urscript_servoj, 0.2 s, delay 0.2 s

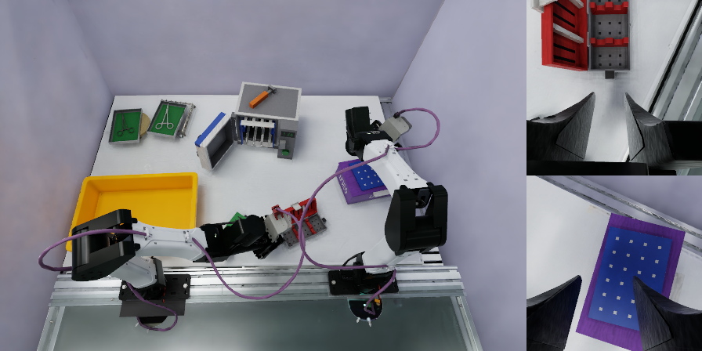R joints 5 90 67 -36 49 55, 368 -381 153, 40 -73 -55, -89 -46 -4, 60. L joints -74 83 33 15 -6 -4, 117 -46 64, 32 -75 -58, -92 -40 1, 35. Camera -168 7 956, 49 -2 -87, -3 -100 1
servoj([0.0821, 1.5731, 1.1653, -0.6204, 0.8634, 0.9621]) # right
rq_move(72) # right
servoj([-1.2871, 1.4461, 0.5758, 0.2572, -0.1108, -0.0782]) # left
rq_move(146) # left

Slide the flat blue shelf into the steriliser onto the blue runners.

servoj([-0.0646, 1.6607, 1.2798, -0.8385, 0.8099, 1.1089]) # right
rq_move(70) # right
servoj([-1.2960, 1.4463, 0.5892, 0.2823, -0.1377, -0.0739]) # left
rq_move(144) # left
